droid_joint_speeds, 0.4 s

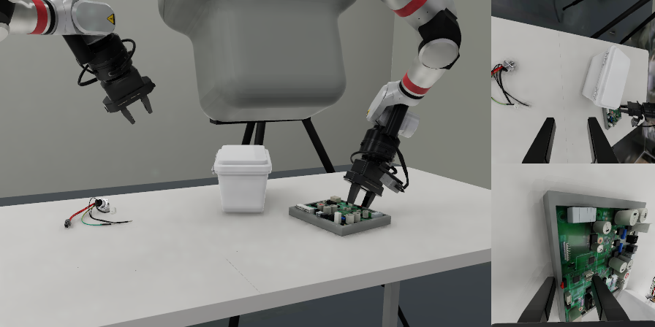R joints -11 -58 32 -67 78 -56 -125, 160 -368 34, -8 48 -88, -15 86 48, 45. L joints -39 66 -33 -121 -114 -57 -146, 351 132 259, 39 -47 -80, -3 -87 49, 39. Camera -839 360 382, 90 -38 -20, -39 -92 0

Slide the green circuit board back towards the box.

[0.05, -0.02, 0.07, -0.27, 0.12, 0.14, 0.25, 0.49, 0.00, 0.00, 0.00, 0.00, 0.00, 0.00, 0.00, 0.54]
